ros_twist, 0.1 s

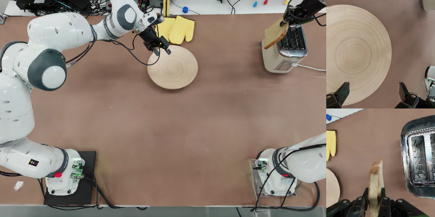R 593 -540 326, 13 26 -96, -13 -95 -28, 21. L 540 22 179, -32 -56 -76, -37 -67 64, 85. Camera -83 13 1041, 35 2 -94, 0 -100 -2

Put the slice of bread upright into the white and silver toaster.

right_twist: {linear: {x: 0.032, y: -0.067, z: 0.016}, angular: {x: -0.14, y: 0.05, z: 0.06}}
right_gripper: {position: 0.020}
left_twist: {linear: {x: 0.000, y: 0.000, z: 0.000}, angular: {x: 0.00, y: 0.00, z: 0.00}}
left_gripper: {position: 0.085}
